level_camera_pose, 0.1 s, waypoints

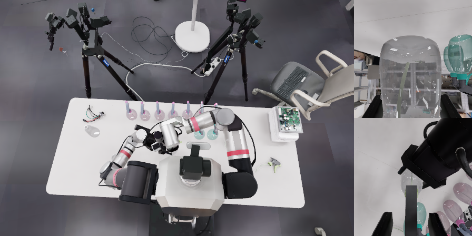R -34 1074 211, 0 100 0, -39 0 92, 42. L -36 1228 211, 83 52 -21, 25 -1 97, 65. Camera 1386, 0 95 32, 100 0 0
R492769303500600500461500592042 L491807303583552479525499597065

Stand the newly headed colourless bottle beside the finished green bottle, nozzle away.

R492768303500600500463500593042 L491807303583552479525500597024
